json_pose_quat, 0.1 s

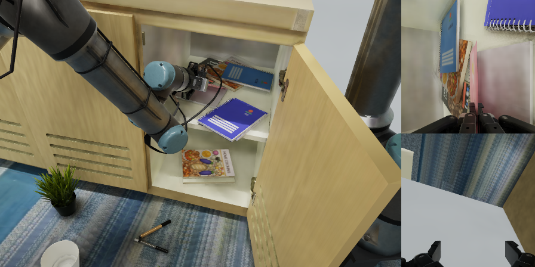R 364 -852 870, 47 -2 -88, 2 100 -1, 88. L 578 -125 506, 76 -43 -49, -43 24 -87, 3. Camera -326 -4 1006, 77 -13 -63, -11 -99 6
{"right": {"position": [0.364, -0.852, 0.870], "rotation": [0.241, 0.010, 0.970, -0.009], "gripper": 0.088}, "left": {"position": [0.578, -0.125, 0.506], "rotation": [0.253, -0.434, 0.746, -0.437], "gripper": 0.003}}

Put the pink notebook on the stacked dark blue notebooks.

{"left": {"position": [0.578, -0.126, 0.509], "gripper": 0.000}}
